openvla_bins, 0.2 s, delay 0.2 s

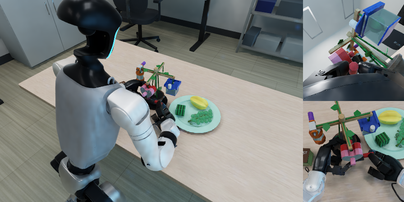R 34 9 863, -29 -92 26, 42 12 90, 12, tips -32 76 131, -33 94 124, -59 42 53. L -15 -30 872, 85 33 -40, 52 -55 65, 38, tips 26 61 119, 27 107 122, 54 44 49. Camera 694, 0 -73 -68

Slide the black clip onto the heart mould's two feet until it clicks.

126 127 129 128 128 128 0 128 128 128 128 128 128 128 128 128 128 128 128 128 128 129 0 128 128 128 128 128 128 128 128 128
